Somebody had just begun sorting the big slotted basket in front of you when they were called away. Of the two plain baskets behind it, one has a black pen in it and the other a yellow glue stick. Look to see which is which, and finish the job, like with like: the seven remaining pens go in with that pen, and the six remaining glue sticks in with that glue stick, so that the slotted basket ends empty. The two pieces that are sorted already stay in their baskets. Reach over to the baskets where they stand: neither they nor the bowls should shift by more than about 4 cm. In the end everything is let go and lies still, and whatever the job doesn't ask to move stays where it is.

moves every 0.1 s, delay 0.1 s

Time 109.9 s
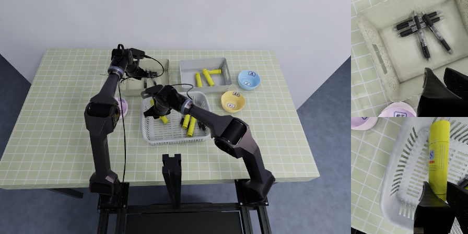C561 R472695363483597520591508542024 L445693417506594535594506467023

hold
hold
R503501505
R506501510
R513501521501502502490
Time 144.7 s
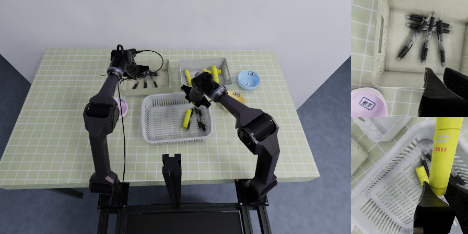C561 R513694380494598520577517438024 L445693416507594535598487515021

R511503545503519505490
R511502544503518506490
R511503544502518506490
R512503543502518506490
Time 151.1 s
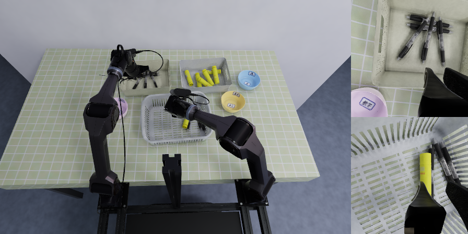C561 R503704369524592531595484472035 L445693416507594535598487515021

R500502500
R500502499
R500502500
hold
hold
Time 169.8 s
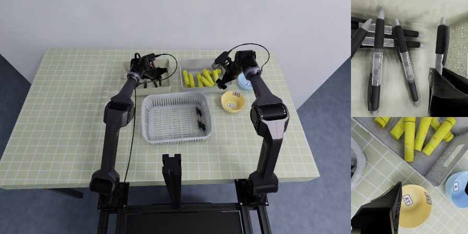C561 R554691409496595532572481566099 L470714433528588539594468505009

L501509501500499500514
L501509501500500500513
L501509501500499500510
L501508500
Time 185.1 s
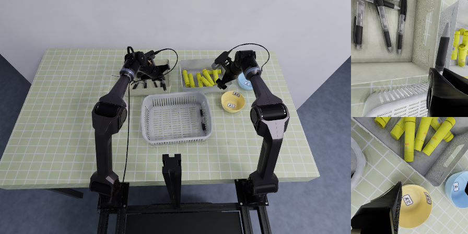C561 R554691409496595532572481566099 L475693415540587530589456511009

L471500532505500493491
L471500532506500492491
L471500532507500492491
L472508530506500493491
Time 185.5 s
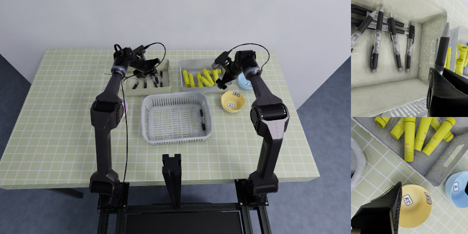C561 R554691409496595532572481566099 L465693426545582535585449510009

L474515529505500493491
L481527522503500494491
L487535515502501495491
L494537509500501497491
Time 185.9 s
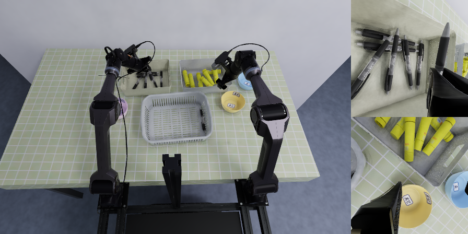C561 R554691409496595532572481566099 L457699434549578539582443509009

L498538506498501498491
L499534504497501499491
L499529503497501499491
L499519504
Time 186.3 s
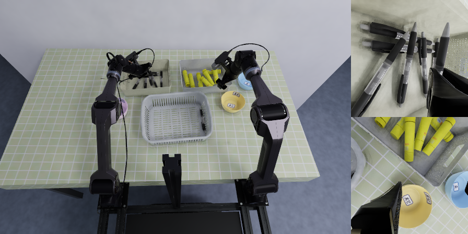C561 R554691409496595532572481566099 L456711435550579535582443510009

L500510504
L500503504
L500501504
L500501504501500499514
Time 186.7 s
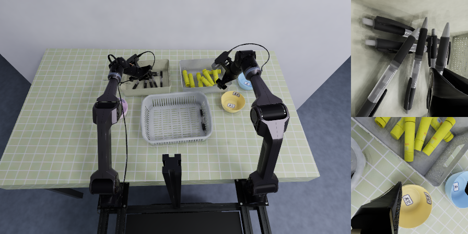C561 R554691409496595532572481566099 L456714435550579534582444510009

L500501504501500499513
L500501503501499499510
L500501502
L500501502
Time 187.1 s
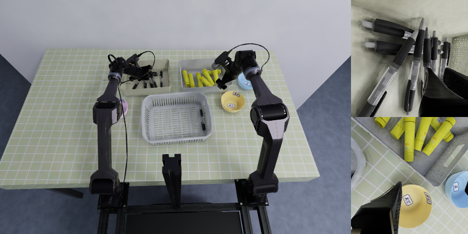C561 R554691409496595532572481566099 L456715435550579535582444510021

hold
hold
hold
L499494500
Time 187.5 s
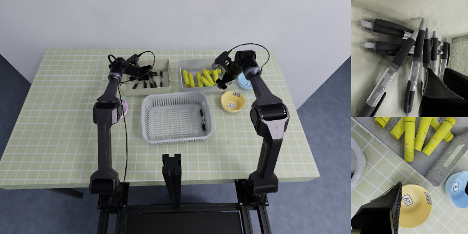C561 R554691409496595532572481566099 L456715435551579535582443510021

L498488499
L499476495
L499463491500501502500
L504456484499502503500
L509456479498503505500
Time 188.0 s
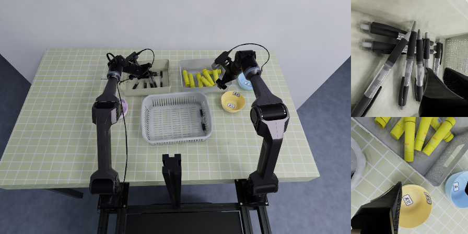C561 R554691409496595532572481566099 L456709435551578536581443510021

L516464474497503505500
L522473470495503505500
L528484467494503505500
L530490465493503506500
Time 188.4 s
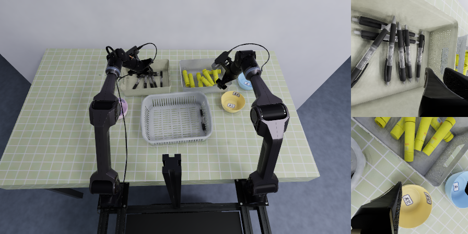C561 R554691409496595532572481566099 L460697428548581534584446509021

L531494465494503506500
L531496467495503506500
L530497469496502506500
L530497470496502506500
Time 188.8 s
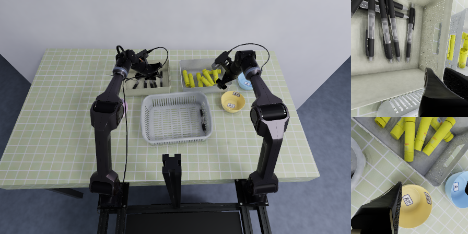C561 R554691409496595532572481566099 L471695417545586526587452509021

L530497471497502506500
L530497470497501505500
L529498470497501505500
L529498471497501505500
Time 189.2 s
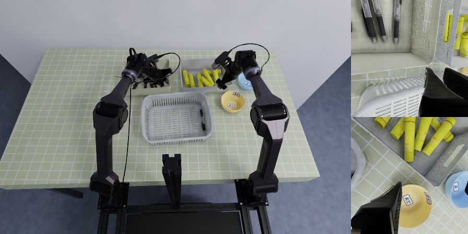C561 R554691409496595532572481566099 L481695407541589521590457509021

L529497471497502505500
L529497470498502505500
L529497470497502506500
L528498470497502506500
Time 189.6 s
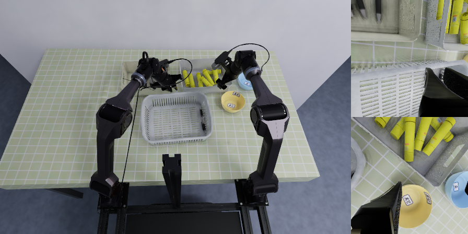C561 R554691409496595532572481566099 L491695398538591517592461508021

L528498469497501506500
L528497468497502505500
L527498467496502505500
L527499467496502506500
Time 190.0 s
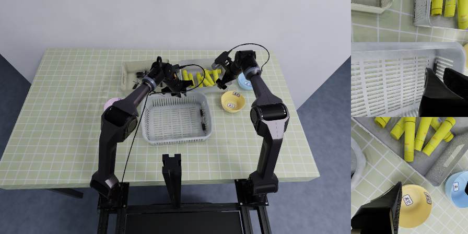C561 R554691409496595532572481566099 L502695389534593514593465507021

L526500467496502506500
L527500469497502505500
L527504471498502505500
L524508474497501505500
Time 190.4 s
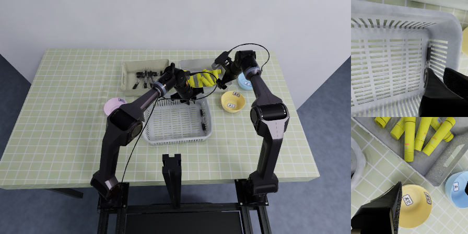C561 R554691409496595532572481566099 L512695378531595509595469505021

L517509481498501504500
L511511486498501504500
L508512489498501505500
L508512490498501505500
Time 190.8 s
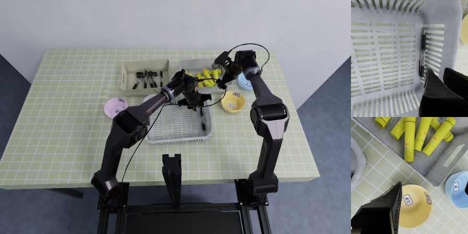C561 R554691409496595532572481566099 L518698372529596506596471505021

L506510492498500504500
L503509494498500504500
L501508496499500503500
L500508496499501503500
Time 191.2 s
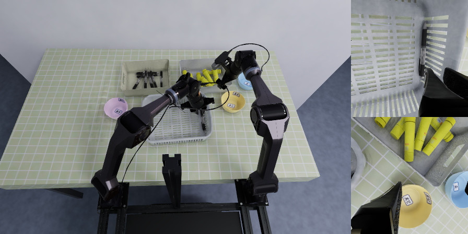C561 R554691409496595532572481566099 L521701369527596504596473505021

L500508496500501503500
L500507497
L500508497
L499509498
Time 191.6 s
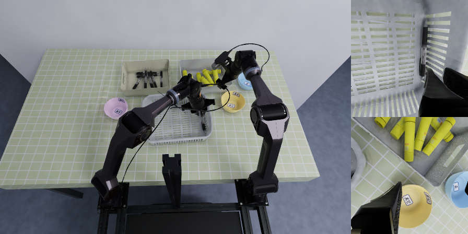C561 R554691409496595532572481566099 L521703369526597503596474504021

L499509499
L499507499
L498505499
L498504498
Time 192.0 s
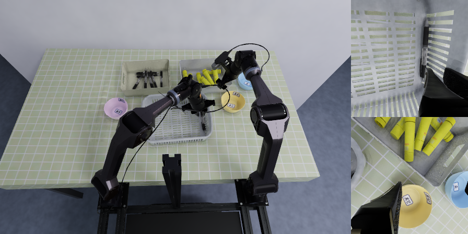C561 R554691409496595532572481566099 L521704369526597503597474505021

L498503498
L498502499
hold
hold
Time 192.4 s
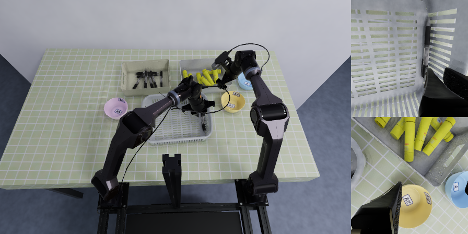C561 R554691409496595532572481566099 L521705368524597504597476504021

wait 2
L500504501499500501500
L501509503
L502518506498500501500
L503524509499500501500
